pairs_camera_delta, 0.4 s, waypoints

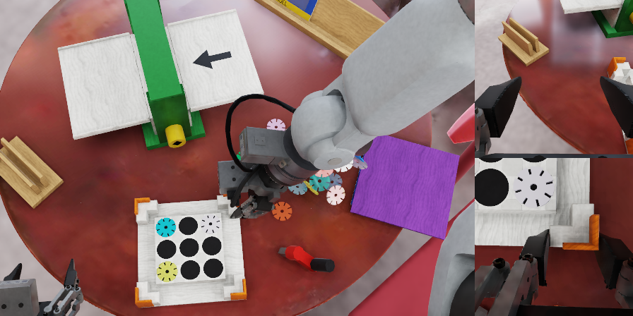R -6 82 1004, -42 41 81, -7 -91 42, 39. L -274 155 826, -8 -56 83, 100 -8 4, 75. Camera 971, 0 -41 -91

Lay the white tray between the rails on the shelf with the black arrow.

R: position x=+0 y=-1 z=-1 rotation rx=+0.1 ry=+0.1 rz=-0.1 grip=-39 | L: position x=+0 y=+0 z=+0 grip=-1
